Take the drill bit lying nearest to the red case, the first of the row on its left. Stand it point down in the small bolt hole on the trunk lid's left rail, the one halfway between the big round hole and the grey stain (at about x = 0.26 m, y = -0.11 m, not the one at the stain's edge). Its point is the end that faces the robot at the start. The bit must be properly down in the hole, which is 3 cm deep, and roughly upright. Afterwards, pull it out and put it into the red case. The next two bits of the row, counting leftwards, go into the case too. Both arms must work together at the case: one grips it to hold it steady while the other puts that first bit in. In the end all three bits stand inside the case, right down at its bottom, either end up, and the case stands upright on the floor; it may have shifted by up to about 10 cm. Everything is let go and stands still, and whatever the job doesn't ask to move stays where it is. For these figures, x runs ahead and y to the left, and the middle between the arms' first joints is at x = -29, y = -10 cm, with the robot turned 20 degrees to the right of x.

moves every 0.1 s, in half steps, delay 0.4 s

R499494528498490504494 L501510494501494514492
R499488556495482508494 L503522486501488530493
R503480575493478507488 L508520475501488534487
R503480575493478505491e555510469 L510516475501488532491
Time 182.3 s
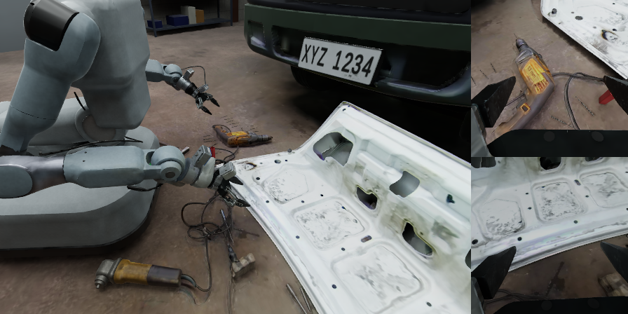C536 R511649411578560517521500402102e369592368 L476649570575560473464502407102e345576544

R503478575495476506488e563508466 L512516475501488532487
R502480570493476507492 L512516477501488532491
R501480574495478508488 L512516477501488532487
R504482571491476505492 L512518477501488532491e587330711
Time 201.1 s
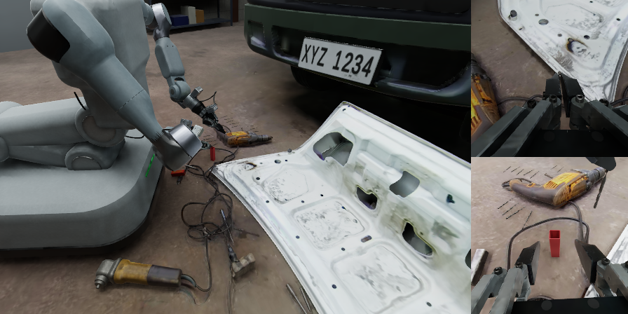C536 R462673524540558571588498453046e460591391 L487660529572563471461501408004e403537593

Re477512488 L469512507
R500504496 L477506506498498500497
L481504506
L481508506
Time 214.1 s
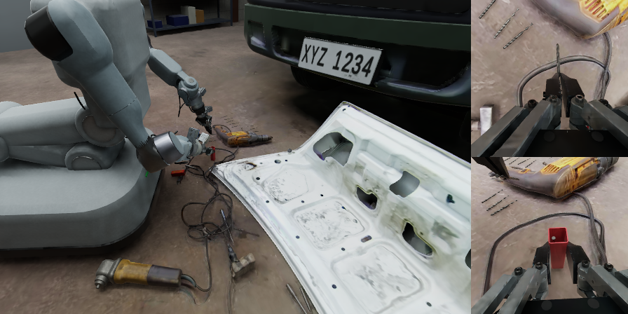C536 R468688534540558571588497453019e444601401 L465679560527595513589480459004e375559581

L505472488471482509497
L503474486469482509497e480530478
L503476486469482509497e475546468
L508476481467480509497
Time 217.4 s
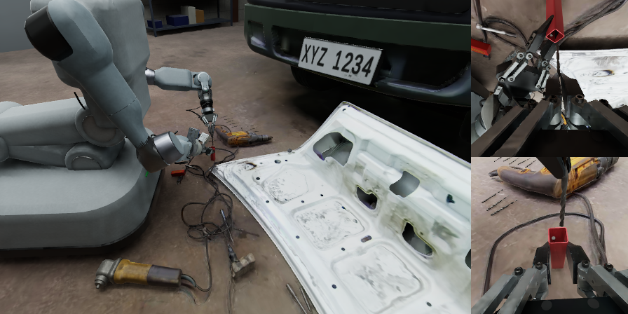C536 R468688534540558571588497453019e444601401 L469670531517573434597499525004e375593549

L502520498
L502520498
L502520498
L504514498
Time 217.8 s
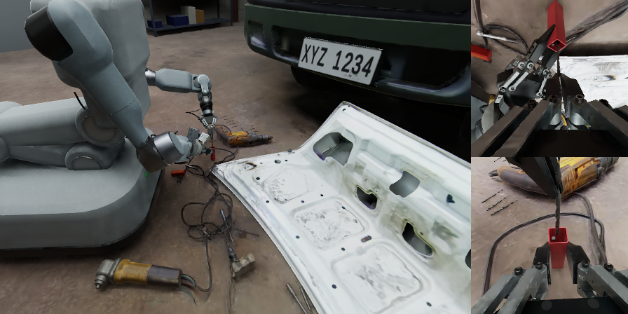C536 R468688534540558571588497453019e444601401 L468674532517573434597499525004e375593549

L504516498
L504516498
L502516498
L502514498
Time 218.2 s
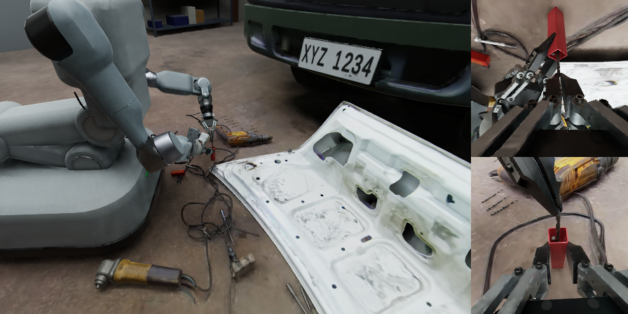C536 R468688534540558571588497453019e444601401 L468678532517573434597499525004e376594548

L504514498
L502514498
L504510498500498500514
L502508498500498500511e507510487
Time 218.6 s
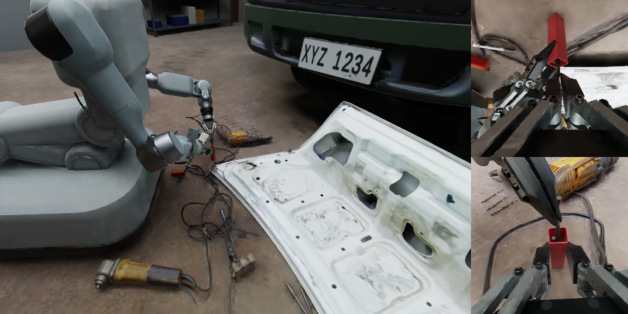C536 R468688534540558571588497453019e444601401 L468681532517573434597499525004e377595548

L504504498498500500508e507508489
hold
L504498502
hold
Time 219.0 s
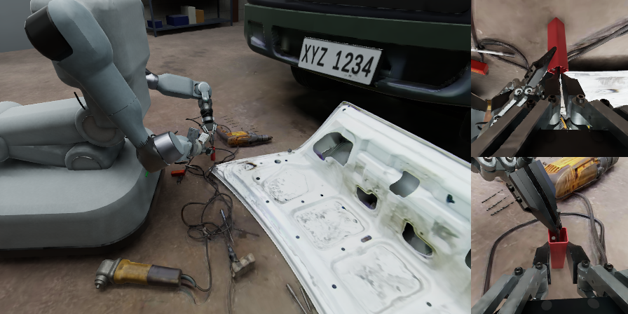C536 R468688534540558571588497453019e444601401 L468684532518573434597499525009e378595547

hold
hold
hold
L494480518513510493500
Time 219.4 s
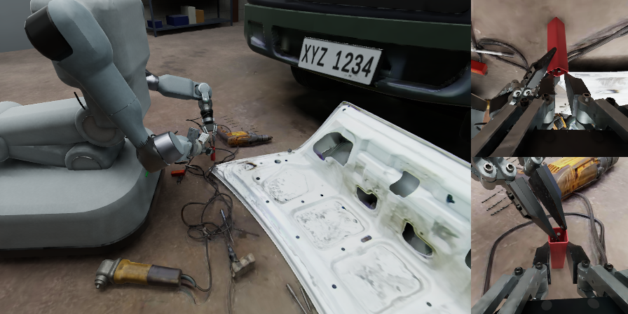C536 R468688534540558571588497453019e444601401 L468684531518573434597500525014e378596547

L487462535523518486500
L488464539528522482500
L487478535528522484500
L487488531528522484500e461460535
L487494531528522482500e460454539
L481500526528524484500
L480502524525522486500
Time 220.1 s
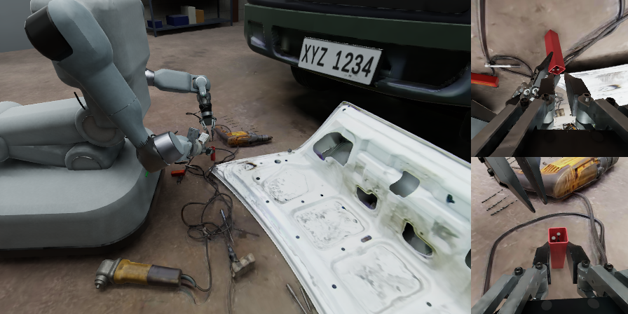C536 R468688534540558571588497453019e444601401 L466679539517581444599488512014e373592550

L485498527526522484505
L485498529526522484505e465452531
L485498529526522484505e466444539
L479502528527522486500
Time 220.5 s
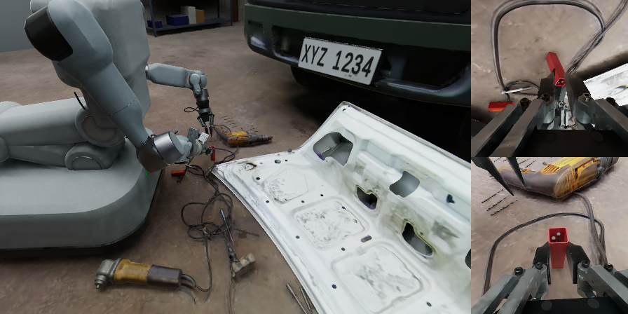C536 R468688534540558571588497453019e444601401 L464678547519589459597476493014e366584555

L480502522525522486500
L484500523525522486500e473446528
L485500527526522484500e477438536
L480502526527524486500
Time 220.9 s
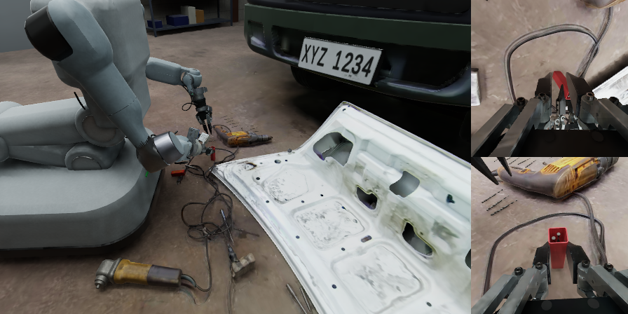C536 R468688534540558571588497453019e444601401 L463678555525593474590468472019e360576560

L478506522525522488500
L484502521525522486500
L484506523526520484505e481460512
L480508520523522486505e485462513
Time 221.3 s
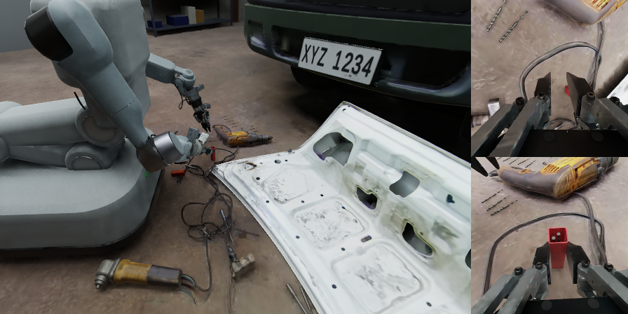C536 R468688534540558571588497453019e444601401 L461678563533594489580466451019e354567564

L478514520525522488505
L482516522525520486500
L480522518525520486500
L478528518525520488500
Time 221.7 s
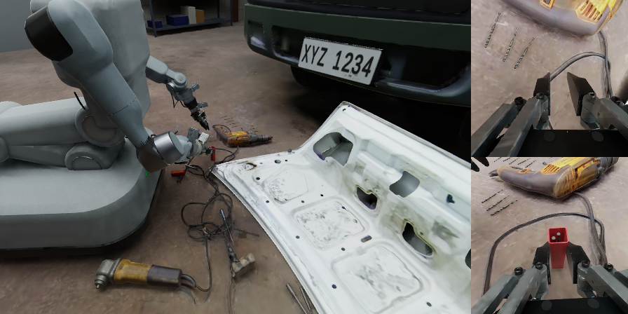C536 R468688534540558571588497453019e444601401 L460678569543590502567469433022e350561565

L479534514525520488500
L481538514525522486500
L483546508523522486500
L485548511525520488500
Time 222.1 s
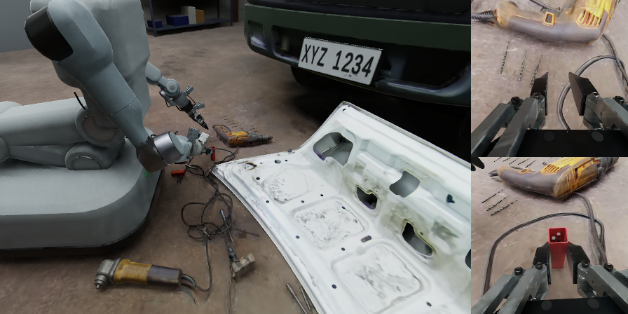C536 R468688534540558571588497453019e444601401 L459680575554583512552478418025e348557565

L488534505515510493500
L490530503511508493500
L497526506515512491500
L489532505515512493500
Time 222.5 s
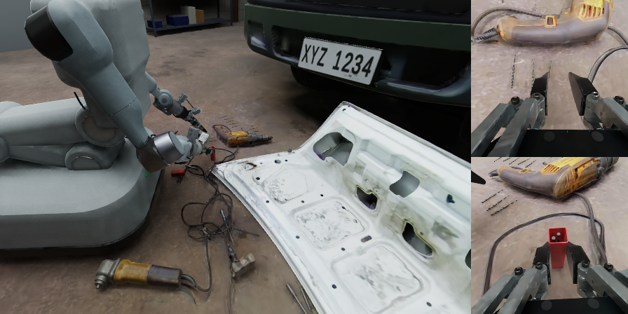C536 R468688534540558571588497453019e444601401 L457686578566573518536490407025e348560563

L494522501509508495500
L494520499
L498516498
L498516496
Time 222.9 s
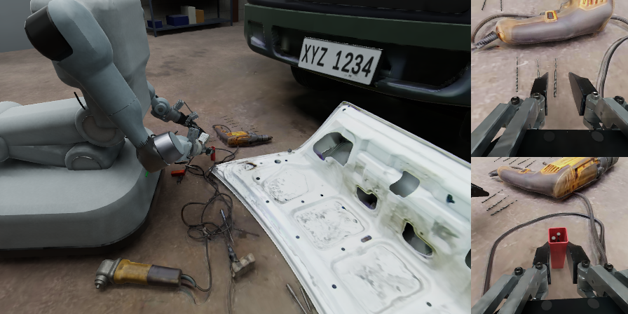C536 R468688534540558571588497453019e444601401 L457691580572567520528499404025e349565561

L499516494
L499518494
L498516496
L498510496
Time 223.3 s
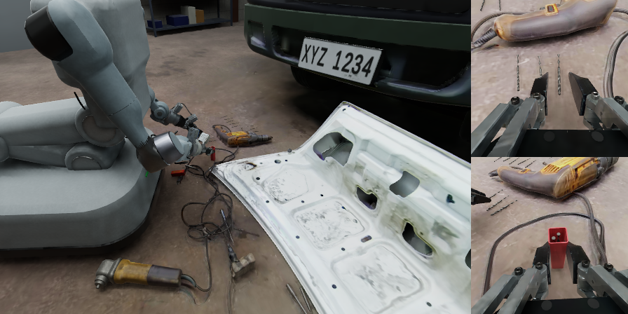C536 R468688534540558571588497453019e444601401 L456694581573565520526501403025e350569559

L498504496
L499502494
L499502494
L498502496
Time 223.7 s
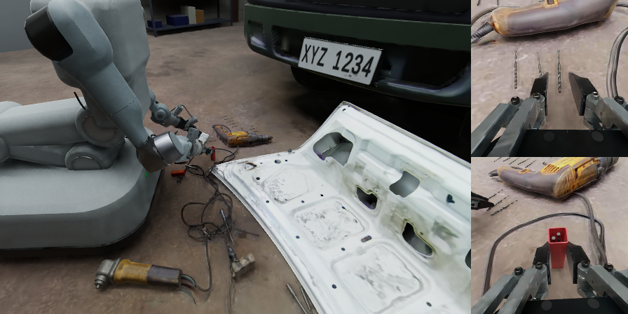C536 R468688534540558571588497453019e444601401 L456697581573565520526501403025e351571558

hold
hold
hold
L498510498500502500493
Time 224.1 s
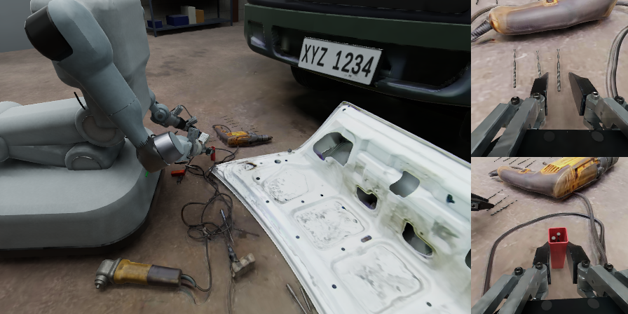C536 R468688534540558571588497453019e444601401 L456697580573565520526501403025e352571558

L498520498500502500493
L496524500500502502494
L496518502
L498514502
L500514500
L500514500
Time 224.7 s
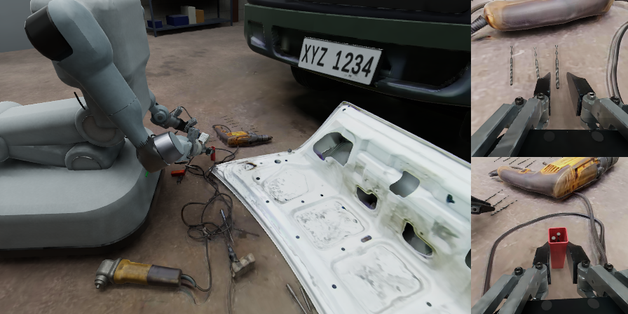C536 R468688534540558571588497453019e444601401 L456700579573565519524501403020e352572557

L500514502
L500510502
L498508500
L494506499
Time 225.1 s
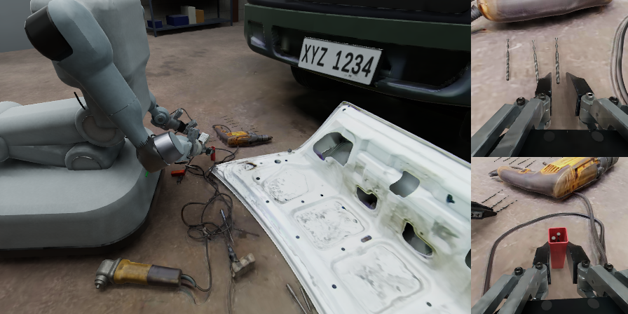C536 R468688534540558571588497453019e444601401 L455703579573566518524501403018e354574557

L494506497
L494506497
L492506497
L492506497
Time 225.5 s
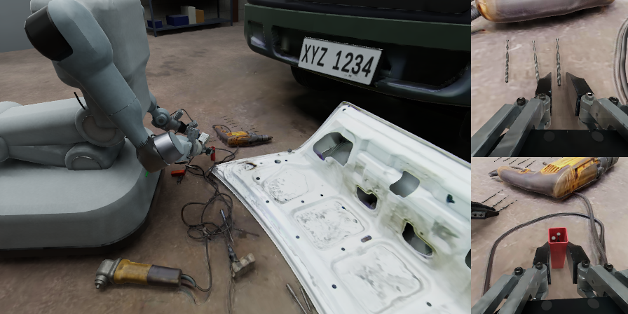C536 R468688534540558571588497453019e444601401 L456703580574565519524501403018e355576556

L494506497
L494506497
L492508497
L492510497
L494510497500500502482
L492510497500500502482
L490508495500500502490
L490508495
L492508495
L492508495
L492462495489492509497
